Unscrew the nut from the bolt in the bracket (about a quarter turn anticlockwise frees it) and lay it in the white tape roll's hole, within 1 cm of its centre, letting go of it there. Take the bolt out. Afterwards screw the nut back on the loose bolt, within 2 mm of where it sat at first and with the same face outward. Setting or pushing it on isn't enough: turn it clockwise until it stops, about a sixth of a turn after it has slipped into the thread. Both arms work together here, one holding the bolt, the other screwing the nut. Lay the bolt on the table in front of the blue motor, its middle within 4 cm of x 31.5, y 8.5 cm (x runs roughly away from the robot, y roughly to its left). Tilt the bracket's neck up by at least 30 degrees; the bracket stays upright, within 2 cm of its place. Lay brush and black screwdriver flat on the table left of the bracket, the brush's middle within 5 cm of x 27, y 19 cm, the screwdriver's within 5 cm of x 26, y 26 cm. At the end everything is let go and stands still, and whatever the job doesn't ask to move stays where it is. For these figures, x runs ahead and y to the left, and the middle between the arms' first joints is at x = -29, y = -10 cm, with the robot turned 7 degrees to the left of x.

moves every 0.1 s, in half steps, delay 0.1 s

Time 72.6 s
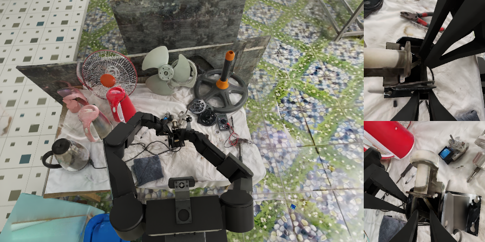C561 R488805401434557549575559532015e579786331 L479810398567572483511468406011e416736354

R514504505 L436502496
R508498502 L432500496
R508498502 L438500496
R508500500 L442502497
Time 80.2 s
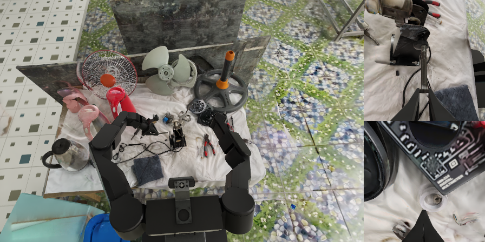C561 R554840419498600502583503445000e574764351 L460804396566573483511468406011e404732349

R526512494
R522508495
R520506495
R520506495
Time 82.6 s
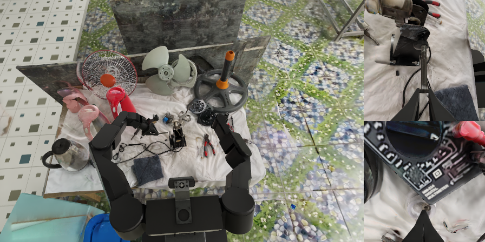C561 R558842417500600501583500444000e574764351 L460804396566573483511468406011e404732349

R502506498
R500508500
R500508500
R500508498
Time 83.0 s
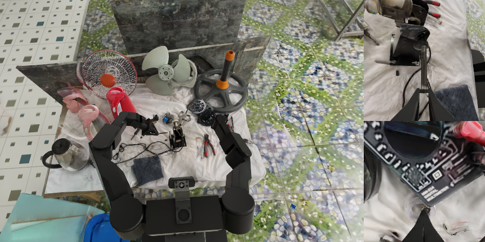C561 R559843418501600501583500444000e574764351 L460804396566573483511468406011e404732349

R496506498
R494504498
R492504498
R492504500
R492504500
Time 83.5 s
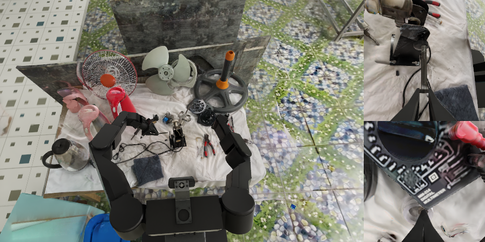C561 R560844417501600501583500444000e574765351 L460804396566573483511468406011e404732349

R494502500
R494502500
R494502500
R494500500
R496500500
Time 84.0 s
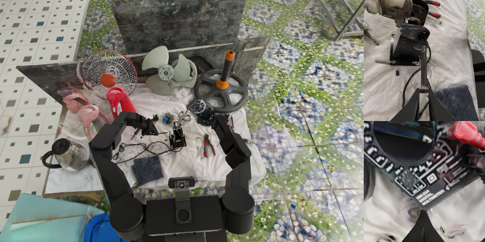C561 R559844417501600501583499444000e574765351 L460804396566573483511468406011e404732349

R496500500
R496500500
R496500500
R496500500
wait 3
R498498502500500500506
hold
R496500502500500500514
R498498504500500500513
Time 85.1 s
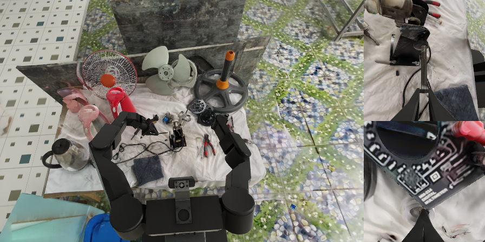C561 R559844417501600501583499444003e574765351 L460804396566573483511468406011e404732349

R500498502500502500509
R500496504
R500496504
R500496504
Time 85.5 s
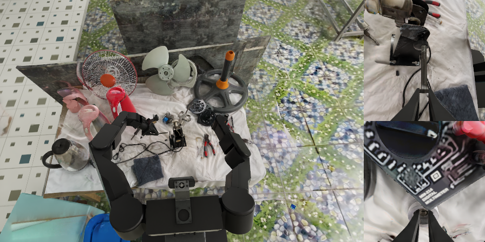C561 R559844417501600500583499444011e573765351 L460804396566573483511468406011e404732349

R500498504
hold
hold
hold
hold
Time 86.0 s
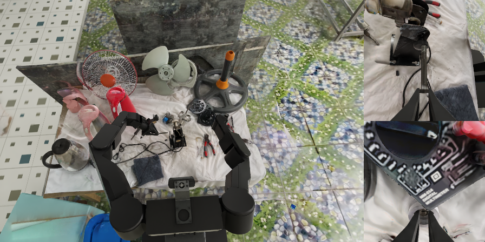C561 R559844417501600500583499444011e573765351 L460804396566573483511468406011e404732349

R500498500500500500495
R500500500500500500495
R500500500500498500495
hold
hold
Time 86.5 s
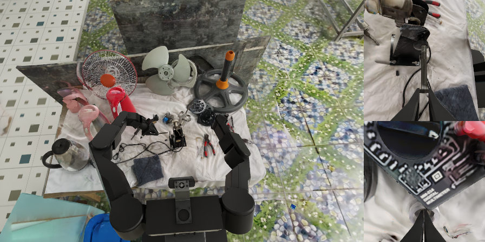C561 R558844417501600500583499444000e573765351 L460804396566573483511468406011e404732349

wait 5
R502502500
R502504500
R502504500
R502504500
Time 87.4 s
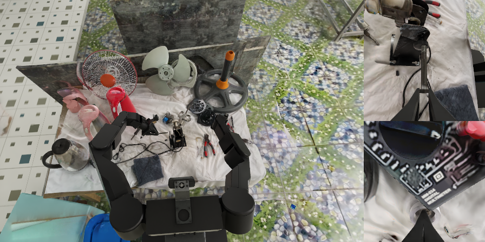C561 R558844417501600501583500444000e573765351 L460804396566573483511468406011e404732349

R504506498
R506506496
R506504494
R508504494
R510506493
R511506491
R515506489
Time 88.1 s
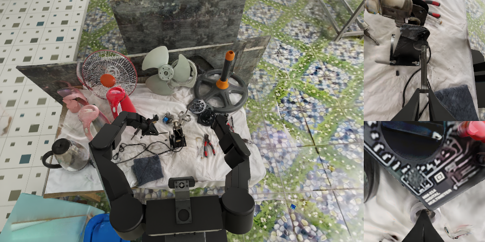C561 R558844418500600501583500445000e573765351 L460804396566573483511468406011e404732349

R521506491
R523506491
R521506491
R519506491
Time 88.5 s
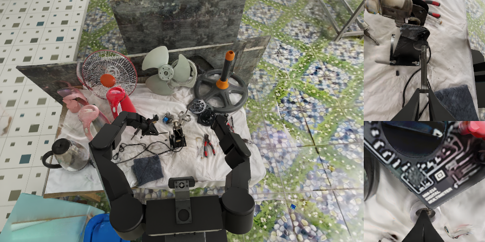C561 R558844417500600501584500445000e574765351 L460804396566573483511468406011e404732349

R519506491
R518506493
R516506493
R510506495
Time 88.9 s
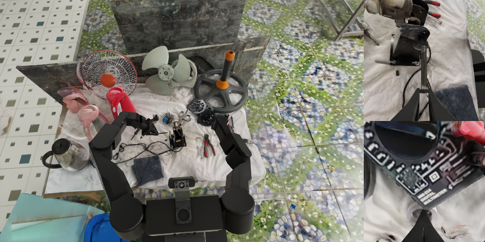C561 R559844417501600501583500445000e575765350 L460804396566573483511468406011e404732349

R506506494
R504504496
R504504496
R502504496
R502504496
R502504496
R502504496
R502504496
R502504496
R502504496
R502504496
R502504498
R502504498500500500522
R502504498500502500522
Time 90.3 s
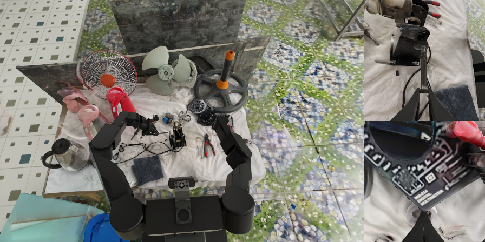C561 R560844417501600501583500444005e575765350 L460804396566573483511468406011e404732349

R498502498500500500516
R492502498500498500508
R492502500500498500508
R492500500500498500508
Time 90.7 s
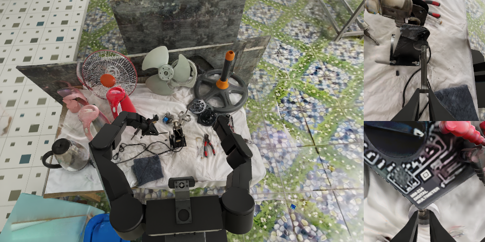C561 R561844417501600501583500444014e576765350 L460804396566573483511468406011e404732349

R492500500500500500507
R492500502500500502507
R492498502500498502508
R494498500500498500507
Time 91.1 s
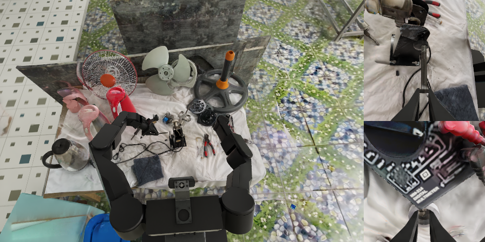C561 R561844416501600502583500444014e576765350 L460804396566573483511468406011e404732349

R494494500500500500507
R492492502500498502507
R494490504500498502507
R498488506500498500507
R498486508502498500507
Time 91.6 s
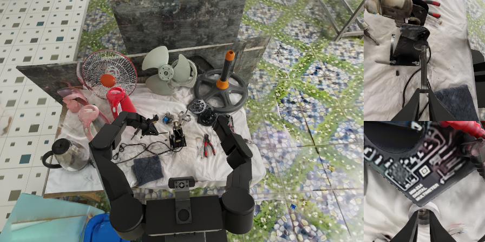C561 R560844416500600500582500443014e576765350 L460804396566573483511468406011e404732349

R496486508502498500507
R497486510504498500507
R497486512504498500507
R497486510504498498507
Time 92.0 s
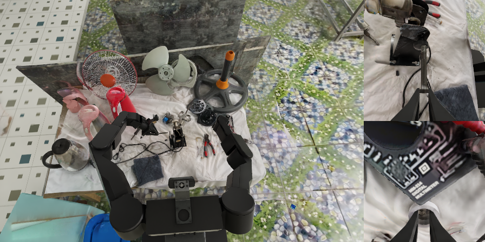C561 R560844415500600500583500443014e576766349 L460804396566573483511468406011e404732349

R499486512504500498507
R497486512502498500507
R499486512502498500507
R501490510502500498507
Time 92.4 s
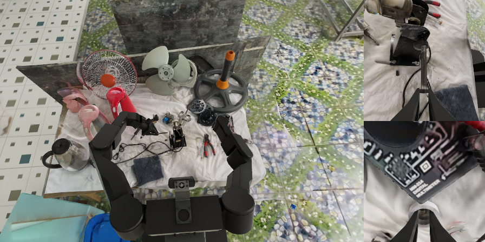C561 R560844415500600500583500444014e576766349 L460804396566573483511468406011e404732349

R501490510502500498507
R500490508502500500507
R500492506502500500507
R500496502500500500507
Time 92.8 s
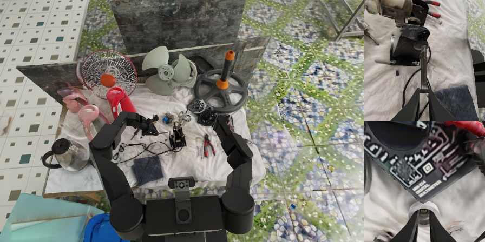C561 R560843416500600500583500444014e576765350 L460804396566573483511468406011e404732349

R500498500500500500507
R500498502502500500507
R500500502500500500507
R500500500500500500507
R500500500500500500507
R500500500500500500507
R502504498500500500507
R502504500500500500507
R502506498500502500507
R500506498500502500507
R498508496498500502507
R498508496498500502507
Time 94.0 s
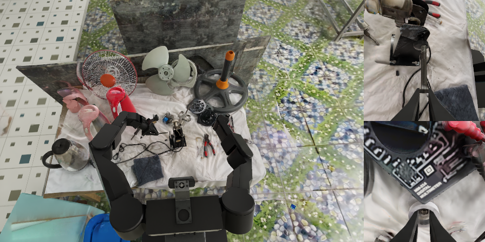C561 R560843416501600501583500444014e576765350 L460804396566573483511468406011e404732349

R498506496498502500507
R496506496498502500507
R494504498500500502507
R494504498500500502507
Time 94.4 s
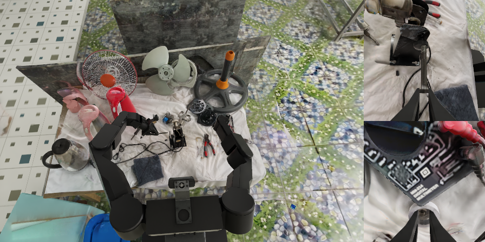C561 R561844416501600501583500444014e576765350 L460804396566573483511468406011e404732349

R492504498500500502507
R494502498500500500507
R496502500500500500507
R496502500500498502507
R496502500500498500507
R498500500500500500507
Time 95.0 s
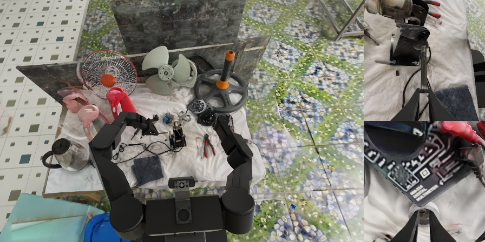C561 R561844416501600501583500444014e576765350 L460804396566573483511468406011e404732349

R496500500500500500507
R496500500500500500507
R496500500500500500507
R498502500500500500507
R496502500500500500507
R496500500500500500507
R496500500500500502507
R500500500500500500507
R502500498500500500507
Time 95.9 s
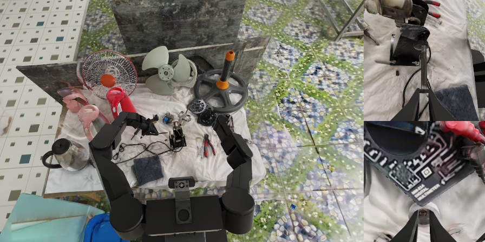C561 R560844416501600501583500444014e576765350 L460804396566573483511468406011e404732349

R498500500500500500507
R500500500500500500507
R498502500500500500507
R498500502500500500507
R498502500500500500507
R498502500500500500507
R500504500500500500507
R500506500498500500507
R500506500498500500507
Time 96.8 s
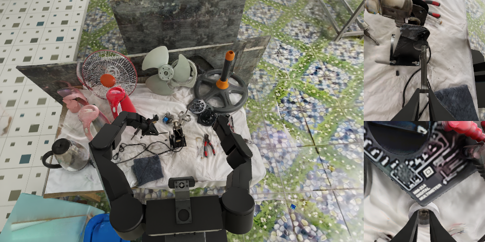C561 R560844416501600501583500444014e576765350 L460804396566573483511468406011e404732349

R502504500500502500507
R502504500500500500507
R502506498500500500507
R500504498500502500507
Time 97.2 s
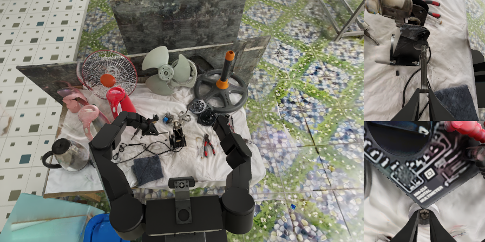C561 R560844417501600501583500444014e575765350 L460804396566573483511468406011e404732349

R500504498498502500507
R500506496498500502507
R502504496498500500507
R502504496498500500507
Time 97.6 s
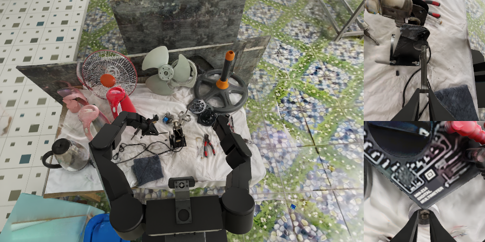C561 R560844417501600501583500444014e575765350 L460804396566573483511468406011e404732349

R502504496500500500507
R502504496500500500507
R500504496498500500507
R500504496498500500507
R502504496500500500507
R502504498500500500507
R500504496500500500507
R500504496498500500507
R500504496498500500507
R502506498500500500507
R502506498500502500507
R502510496498502500507
R502510494498500500507
R502510494498500500507
R502510494498500500507
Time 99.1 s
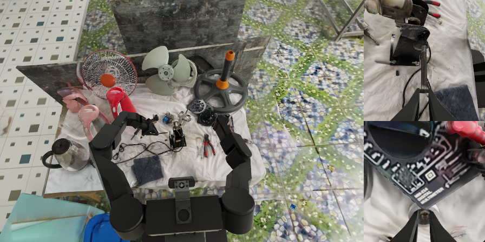C561 R560844417501600501583500444014e575765350 L460804396566573483511468406011e404732349

R502510494498500498507
R502510494498500498507
R502510494500500500507
R502510494500502500507
R502510494498500498507
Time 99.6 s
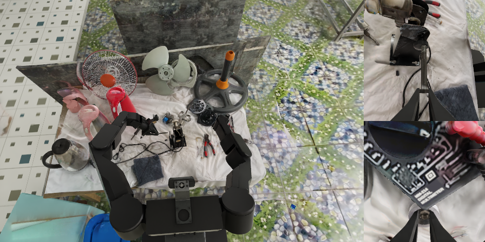C561 R560844417500600502583501444014e575765350 L460804396566573483511468406011e404732349

R502510492498500498507
R502510492498500498507
R502510494498500500507
R502510494498500500507
R502510492498500498507
R502510492498500498507
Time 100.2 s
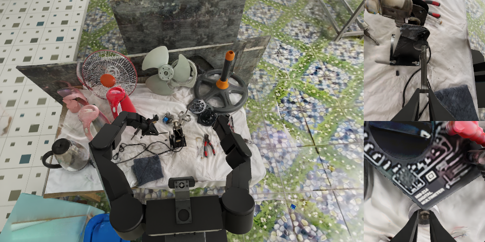C561 R560844417500600501583501444014e575765350 L460804396566573483511468406011e404732349

R502510494498500498507
R502510494498500498495
R502510494498502498495
R502510494498502498495
R500508494498500500495
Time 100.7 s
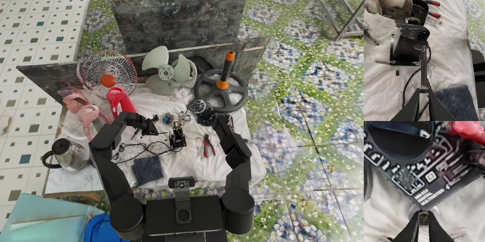C561 R560845417500600501583501444011e574765350 L460804396566573483511468406011e404732349

R500508494498500500495
R502508494498500498495
R502508494498500498509
R502508494
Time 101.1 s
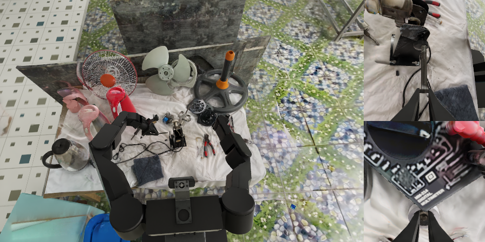C561 R560845417500600501583501444010e574765350 L460804396566573483511468406011e404732349

R500500500500500500500
hold
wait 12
R500500500500500500506
hold
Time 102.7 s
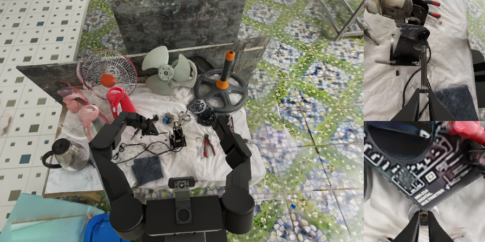C561 R560845417500600501583501444011e574765351 L460804396566573483511468406011e404732349

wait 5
R500498500
R498496502
R496496504
R494496508
R491496512
R489496513
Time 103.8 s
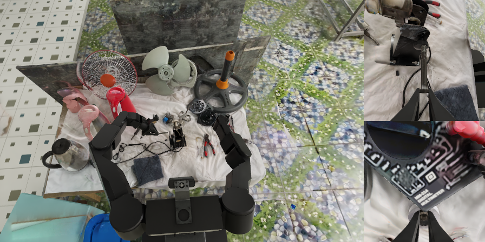C561 R560845417500600501583500444011e574765351 L460804396566573483511468406011e404732349

R487494513
R500500500500500500500
hold
hold
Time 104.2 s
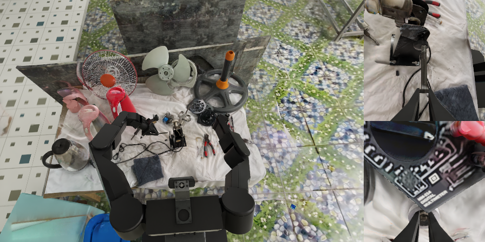C561 R560845418500600501583500444011e572764352 L460804396566573483511468406011e404732349

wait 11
R500498500500500500504
R500496500
R500492500
R500490502
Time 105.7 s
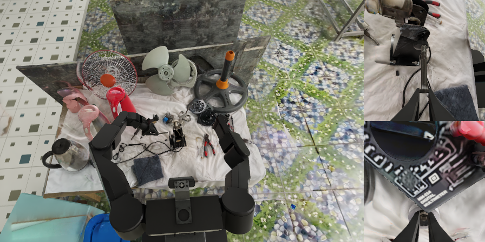C561 R560845418501600500582500443011e572764352 L460804396566573483511468406011e404732349

R502486502
R506480504
R508476508
R515470511
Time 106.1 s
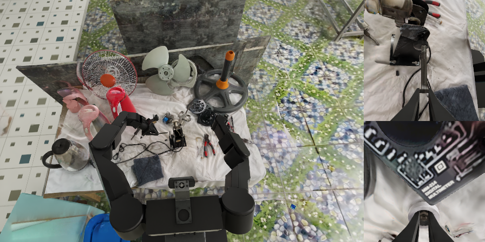C561 R557845416499600499583500444011e573765351 L460804396566573483511468406011e404732349

R519468515
R521468519506498496500
R519470519506500498500
R519472519506500498500
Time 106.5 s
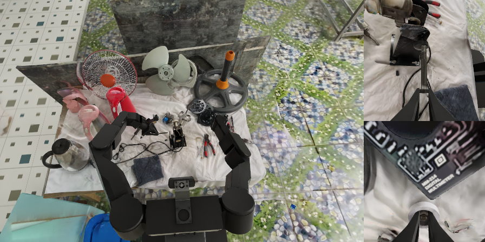C561 R557844416499600498583500444011e574765351 L460804396566573483511468406011e404732349

R521474517506500498500
R519476517
R519476517
R515478517
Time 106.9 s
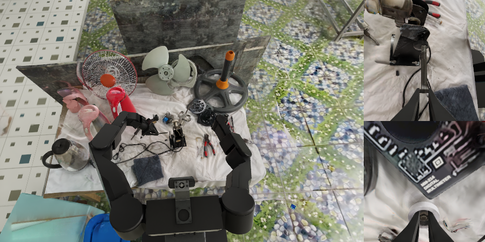C561 R559843416499600499583500444011e575765350 L460804396566573483511468406011e404732349

R505484512
R501484512
R500490508
R504496504
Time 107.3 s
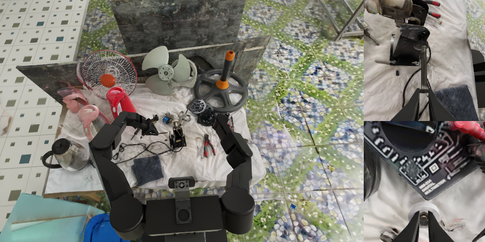C561 R559841418499600501583501444011e576764351 L460804396566573483511468406011e404732349

hold
hold
hold
hold
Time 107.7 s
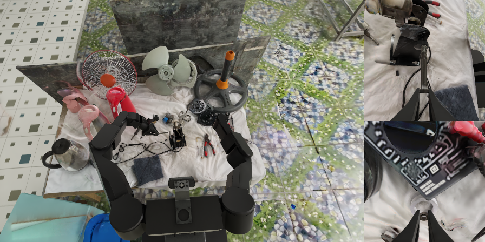C561 R559841418500600501583501444011e576764350 L460804396566573483511468406011e404732349

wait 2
R498490498
R496480494
R477466477502494500500
R456460457502490500500
R439474444502478502500
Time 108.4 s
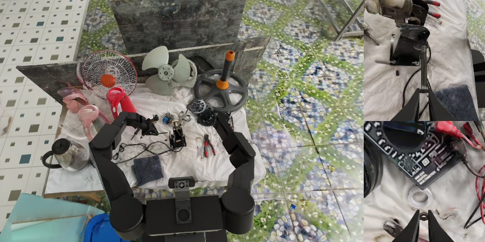C561 R558833415501600501582499443011e580763349 L460804396566573483511468406011e404732349

R434496434500470502500
R445502441498474502500
R449500441498474502500
R449500439500472502500
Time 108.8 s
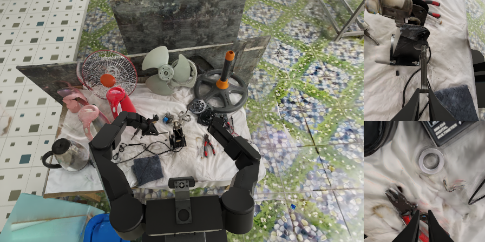C561 R550831406501600501590500456011e585765346 L460804396566573483511468406011e404732349

R451504439500474502500
R450508435498474502500e512500493
R448506433498472502500e510494497
R455504439498474500500
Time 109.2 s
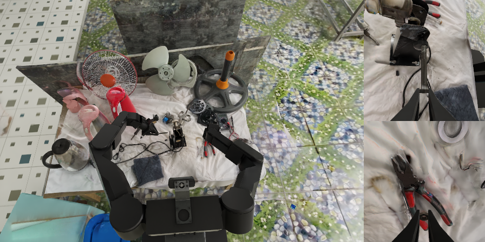C561 R541832395501600501596499471011e588765344 L460804396566573483511468406011e404732349

R453498447502474502500
R449504439500472502500
R453508439498476502500
R454516435496476502500
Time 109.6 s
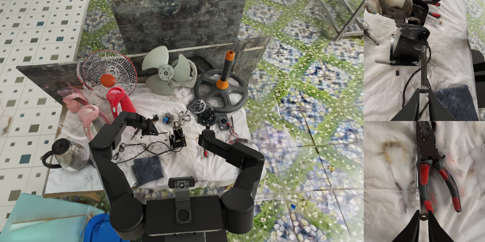C561 R533830386501600503599500488011e589765344 L460804396566573483511468406011e404732349

R450518431496472502500e490504503
R450516435496474502500e488502505
R450516437498474502500
R443516445502476504500
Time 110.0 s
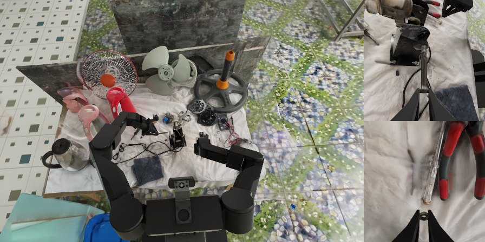C561 R527834374502600502600498505011e587766344 L460804396566573483511468406011e404732349

R443520441498478504500
R440540438496482504500
R443550443496486504500
R457542453494492504500
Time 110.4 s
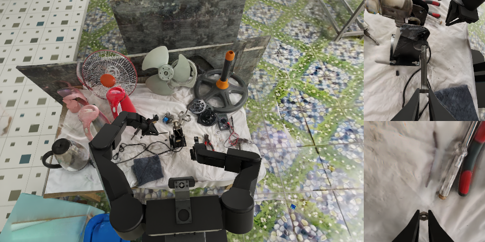C561 R521838368501600504599498515011e585769343 L460804396566573483511468406011e404732349

R474532472496496502500
R483528489
R483524487
R479520483
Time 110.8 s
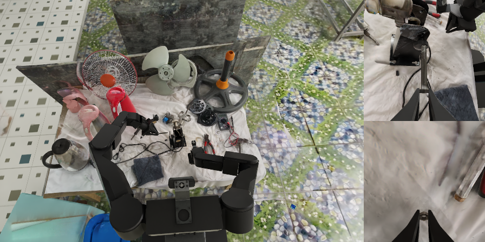C561 R519843364502600503599498517011e583772342 L460804396566573483511468406011e404732349

R479510489
R479508489
R479506489496498504516
R479506489496498504516
